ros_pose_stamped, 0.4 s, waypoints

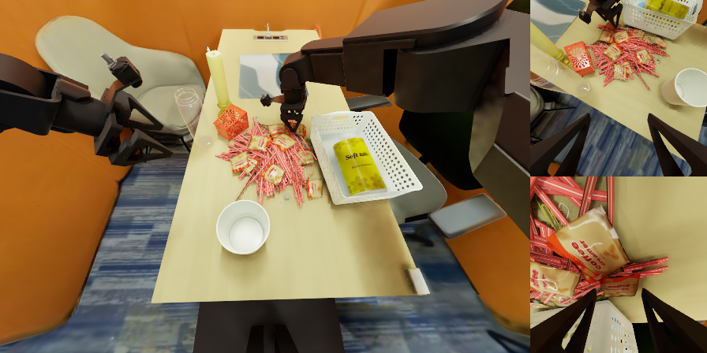R 677 -96 35, -10 -20 -97, 96 -28 -4, 64. L 464 226 187, 29 -55 -79, -88 -47 1, 81. Base. Camera 221 24 443, 51 -2 -86, -2 -100 1
right_pose: {position: {x: 0.6765, y: -0.0957, z: 0.0346}, orientation: {x: 0.795, y: 0.596, z: -0.103, w: 0.051}}
right_gripper: {position: 0.0640}
left_pose: {position: {x: 0.4636, y: 0.2263, z: 0.1868}, orientation: {x: 0.811, y: -0.485, z: 0.279, w: 0.170}}
left_gripper: {position: 0.0815}
base: {forward: 0.0000, left: 0.0000, turn_left: 0.000}

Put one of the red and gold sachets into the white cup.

right_pose: {position: {x: 0.6766, y: -0.0969, z: 0.0227}, orientation: {x: 0.795, y: 0.596, z: -0.103, w: 0.051}}
right_gripper: {position: 0.0634}
left_pose: {position: {x: 0.4636, y: 0.2261, z: 0.1869}, orientation: {x: 0.811, y: -0.485, z: 0.279, w: 0.170}}
left_gripper: {position: 0.0816}
